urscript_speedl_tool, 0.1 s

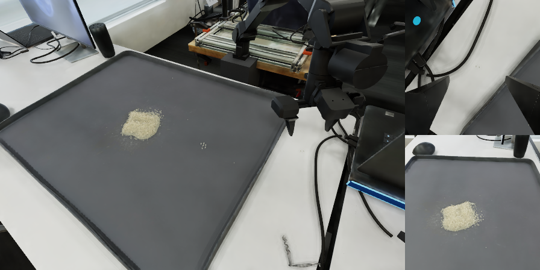R 236 386 343, 2 97 -23, -100 0 -10, 86. Camera 457, -6 75 66, 100 7 0

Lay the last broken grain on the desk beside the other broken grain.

speedl(in_tool([0.009, 0.000, -0.045, 0.00, 0.00, 0.00]), a=5)
rq_move(0)
